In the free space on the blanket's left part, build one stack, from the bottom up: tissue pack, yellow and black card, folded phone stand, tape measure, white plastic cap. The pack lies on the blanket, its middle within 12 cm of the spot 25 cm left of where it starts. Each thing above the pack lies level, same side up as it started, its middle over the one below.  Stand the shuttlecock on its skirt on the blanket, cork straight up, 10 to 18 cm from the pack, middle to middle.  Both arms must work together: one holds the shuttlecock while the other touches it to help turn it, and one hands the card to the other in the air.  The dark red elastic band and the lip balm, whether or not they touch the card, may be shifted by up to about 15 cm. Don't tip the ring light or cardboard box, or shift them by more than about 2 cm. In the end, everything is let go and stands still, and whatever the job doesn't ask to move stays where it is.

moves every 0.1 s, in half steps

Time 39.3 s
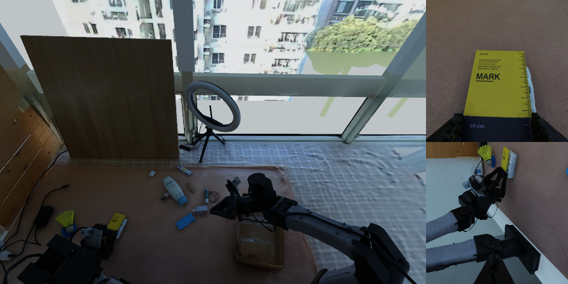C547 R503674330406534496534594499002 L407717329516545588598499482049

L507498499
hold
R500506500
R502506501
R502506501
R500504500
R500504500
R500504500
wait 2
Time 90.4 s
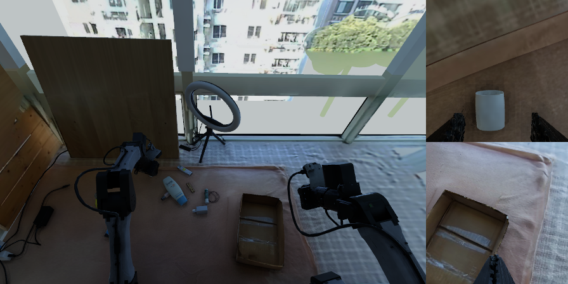C547 R579658343482579559597503525002 L432719400510597523593499464050

L487528507499494506500
L490526506499494506500
L489526503497494505500
L489526503497494505500
L492524503498494504500
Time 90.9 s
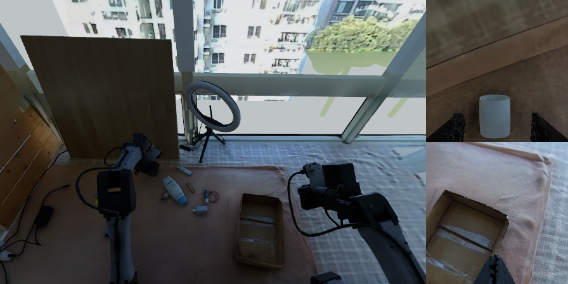C547 R579658343482579559597503525002 L432721401509597523594500465050

L495514502
L497504501
hold
hold
hold
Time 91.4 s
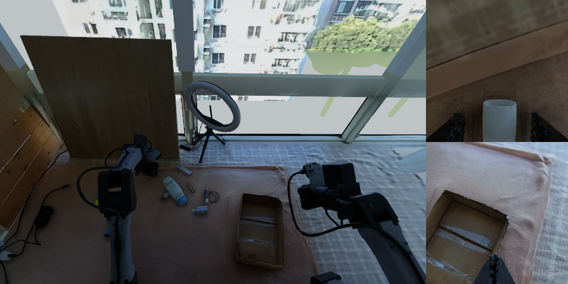C547 R579658343482579559597503525002 L431723401507597523595501467050

hold
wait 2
L500496500500500500468
L500496500500500500468
L499496502500500500484
L499496502
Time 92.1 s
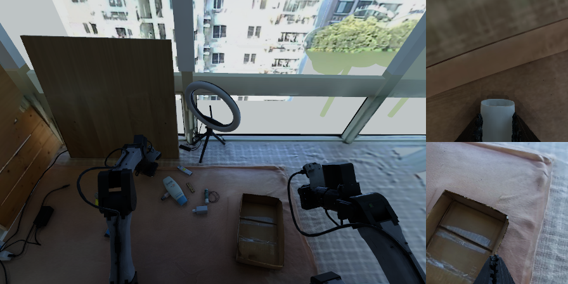C547 R579658343482579559597503525002 L431723401507597523595500467022

L500496500
L499496502
L499474502500500500506
L499452502
L499414502
L497384496
L489380465
L482386432
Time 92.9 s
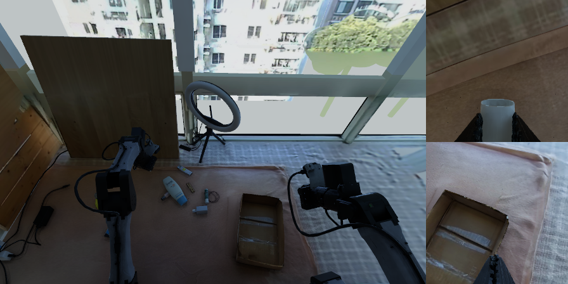C547 R579658343482579559597503525002 L431711401507597523595501468022

L466410383
L452430355
L434452341
L429462355512504499500
L435468362515508501500
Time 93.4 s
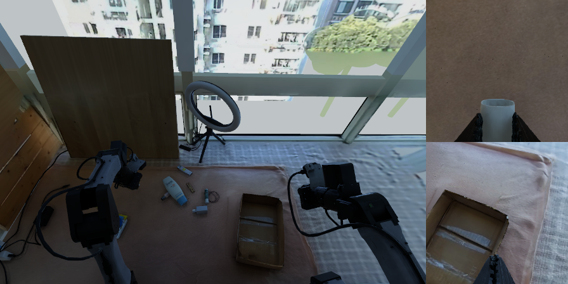C547 R579658343482579559597503525002 L421704368506599516596498472022

L443470364518510500500
L451474370518512500500
L452476376516512499500
L463484399514514498500
L472492415513514498500
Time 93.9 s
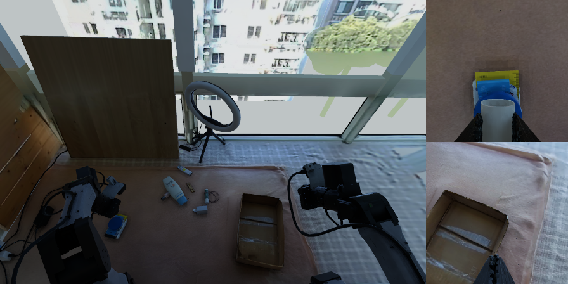C547 R579658343482579559597503525002 L409702340505598519596500473022

L489510447511516497500
L500522470511514497500
L504526493513514498500
L503526504513510500500
L500524509513508500500
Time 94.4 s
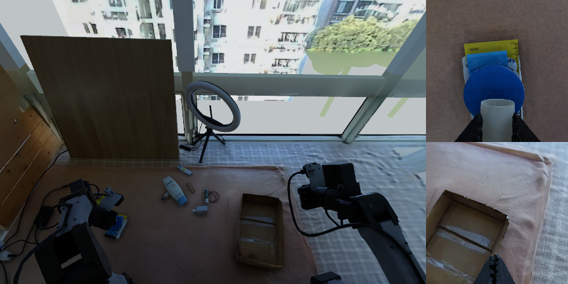C547 R579658343482579559597503525002 L409708333507598518595499469022

L501526512512506499500
L502516510510506498500
L501510507508504497500
L503506506506504497500
L505506503505504496500
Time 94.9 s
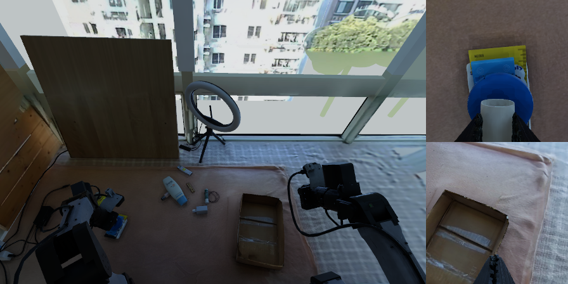C547 R579658343482579559597503525002 L408711335505598522595502469022

L507506499505504494500
L507506499504504493500
L505504498503504495500
hold
hold
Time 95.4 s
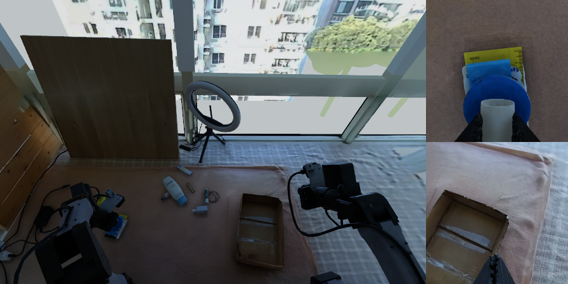C547 R579658343482579559597503525002 L409711335507597523594501467022

hold
hold
hold
hold
L500500500500500500523
